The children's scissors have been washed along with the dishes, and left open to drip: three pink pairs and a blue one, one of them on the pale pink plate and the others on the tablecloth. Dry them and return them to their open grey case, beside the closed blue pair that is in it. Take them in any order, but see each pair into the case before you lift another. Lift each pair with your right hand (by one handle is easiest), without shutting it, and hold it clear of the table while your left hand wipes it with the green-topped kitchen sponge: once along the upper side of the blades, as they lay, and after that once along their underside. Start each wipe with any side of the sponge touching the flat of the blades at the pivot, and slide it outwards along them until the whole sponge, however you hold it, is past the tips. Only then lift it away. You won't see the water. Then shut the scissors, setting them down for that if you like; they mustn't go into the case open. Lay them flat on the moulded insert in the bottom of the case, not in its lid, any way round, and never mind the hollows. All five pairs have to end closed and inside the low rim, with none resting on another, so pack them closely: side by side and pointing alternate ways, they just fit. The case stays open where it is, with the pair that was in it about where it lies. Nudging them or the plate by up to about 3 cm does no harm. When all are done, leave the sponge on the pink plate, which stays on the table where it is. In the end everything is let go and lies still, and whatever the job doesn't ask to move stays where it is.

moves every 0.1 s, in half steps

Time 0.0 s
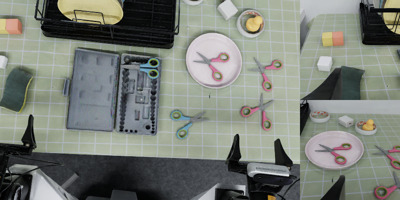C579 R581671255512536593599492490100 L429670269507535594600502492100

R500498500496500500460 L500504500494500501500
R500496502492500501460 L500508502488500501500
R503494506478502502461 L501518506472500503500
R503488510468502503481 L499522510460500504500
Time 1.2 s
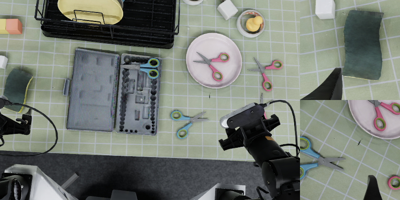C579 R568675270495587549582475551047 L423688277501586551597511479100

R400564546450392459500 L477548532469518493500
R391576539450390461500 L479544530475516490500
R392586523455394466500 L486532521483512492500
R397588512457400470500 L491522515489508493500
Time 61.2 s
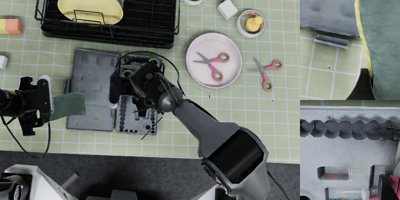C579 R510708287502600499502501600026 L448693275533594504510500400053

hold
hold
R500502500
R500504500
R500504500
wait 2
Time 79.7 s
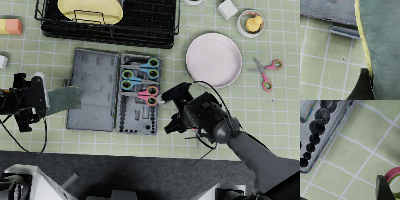C579 R542706267501600495583502556030 L445693279532594511513507401053

R498546484508430499490 L512510475485504493490
R495544492506458501490 L510510477487502495490
R496538498504478502490 L507506485494502497490
R494520503502492502490 L503504492
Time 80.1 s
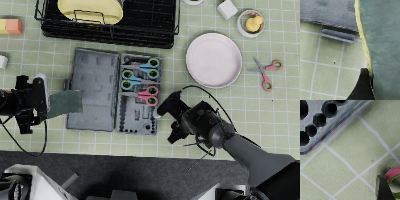C579 R542713265502600497568501573030 L446694277534594506512502401053

R494508505 L501504492
R496502502502498500514 L499504494
R496500502502498500514
R496500502502498500512
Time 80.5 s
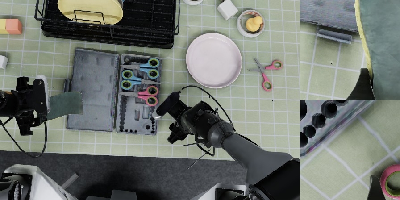C579 R542713266502600498567500574043 L446694276534594505511501401053

R494500501
R496500500
hold
R500482502
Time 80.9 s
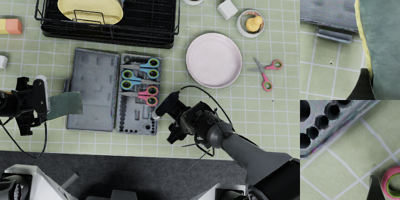C579 R542713266502600498566500575043 L446695276534594505511501401053

R502462500500502500500
R536458499500524500530
R566458498500546502530
R570472495500550502517
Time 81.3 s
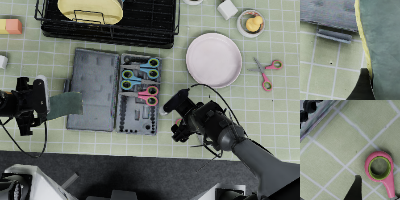C579 R545708267501600500572499569072 L446695276534594505511501401053

R559484488496542500500
R533492489496526500500
R517494492498514500500
R505494493498506500500
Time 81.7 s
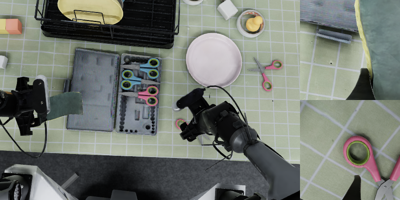C579 R552707266501600499583499556073 L446695276534594505511501401053

R503494494
R504496496
R504494496
R502496496
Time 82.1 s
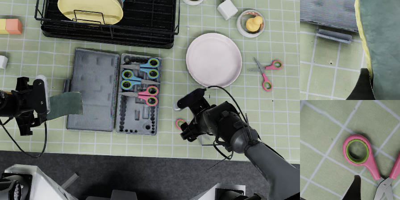C579 R553707266501600499583499555073 L446695276534594505511501401053

R502498496
hold
hold
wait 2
R497512494500496500500
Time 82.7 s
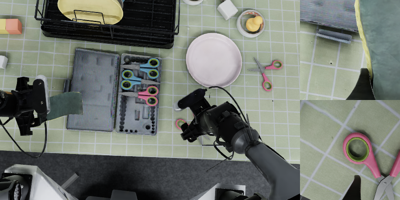C579 R553707265501600498584500555073 L446695276534594505511501401053

R495524488500490500500
R495534488500490500500
R494542497500492502500
R492536503502494502500
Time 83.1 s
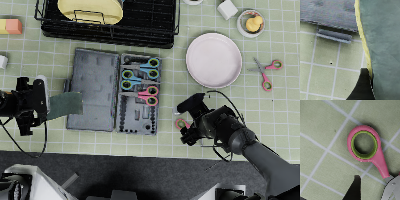C579 R553711263501600497583501556073 L446695276534594505511501401053

R494530505
R494520505
R496512504
R496508504
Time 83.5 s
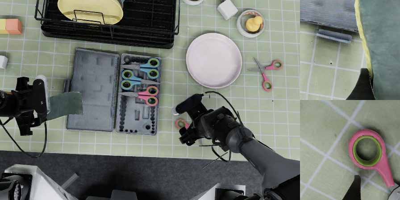C579 R553713263501600498582501557073 L446695276534594505511501401053

R496506502
R496506502
R496506502
R498504502
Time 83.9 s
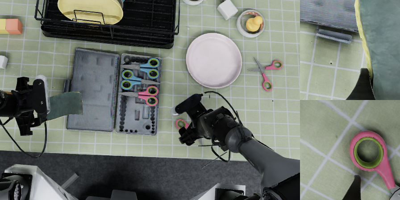C579 R553714263501600498582501557073 L446695276534594505511501401053

hold
hold
hold
R500500500500500500495
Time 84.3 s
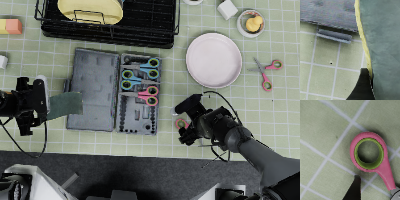C579 R552714263501600498582500558072 L446695276534594505511501401053

R500500500500500500495
R500502500500500500488
R498502502500500500490
R498500502500500500486
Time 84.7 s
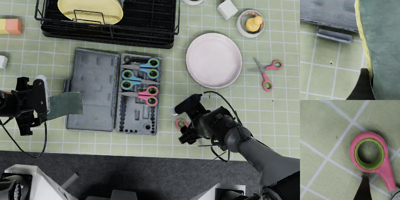C579 R552714263501600498581500558057 L446695276534594505511501401053

R500500502500500500490
R498500502500500500485
R498500502500500500490
R498500502500500500486
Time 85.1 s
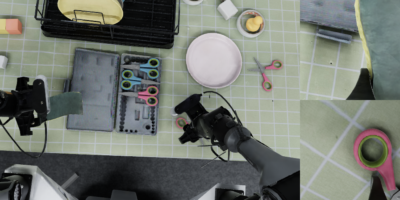C579 R553714263501600498581500558039 L446695276534594505511501401053

R498500502500500500490
R498500502500500500485
R498500502500502500490
R498500502500502500473
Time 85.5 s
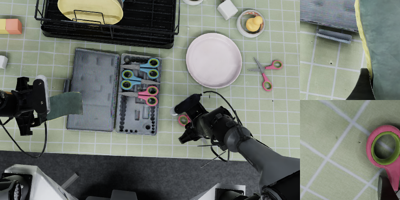C579 R552714263501600498581500558026 L446695276534594505511501401053

R498500502500500500473
R498500502500500500474
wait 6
R500484500
R500470500
R494434503500498500490
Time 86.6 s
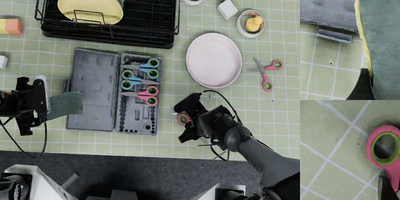C579 R552712264501600498581500558026 L446695276534594505511501401053

R490404503500494500490
R447412515500470502490
R406432523498446502490
R373454532498428502490
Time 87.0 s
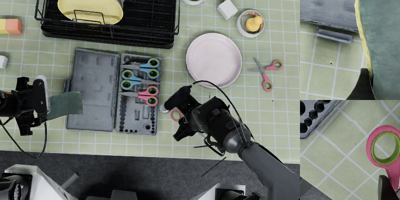C579 R542700268501600499569500573026 L446695276534594505511501401053

R363468535498422500490
R365478533498422498490
R371482533498422498490
R390484527498432500490
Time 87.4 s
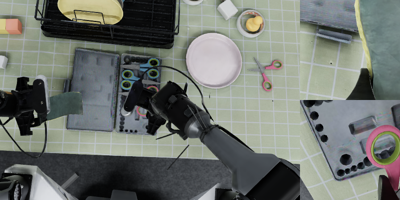C579 R519697275502600500531500595026 L446695276534594505511501401053

R408488523498442500490
R439490514498460500490
R461490508498474500490
R482490502498486500490
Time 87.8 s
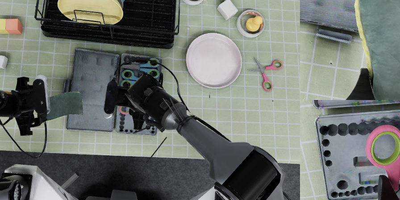C579 R508697278502600500509500600026 L446695276534594505511501401053

R494490499500494500490
R500492496
R500492496
R502492498
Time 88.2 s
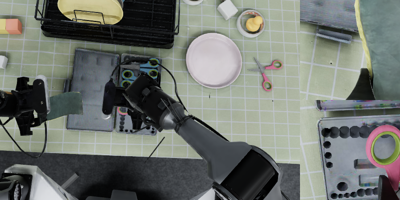C579 R507697278502600500508500600026 L446695276534594505511501401053

R502492498
R502492498
R502492500
R502494500
R500494500
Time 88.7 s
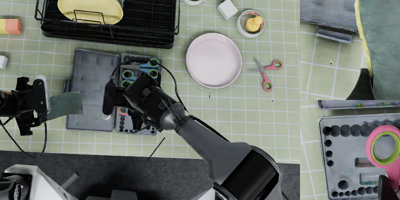C579 R508696277502600499508500600026 L446695276534594505511501401053

hold
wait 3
R500518500
R502534500
R502556500498498500490
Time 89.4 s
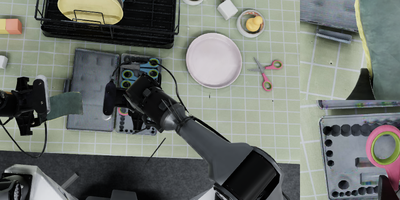C579 R508698277502600499507500600026 L446695276534594505511501401053

R500572500
R498566500
R500550500
R500530502
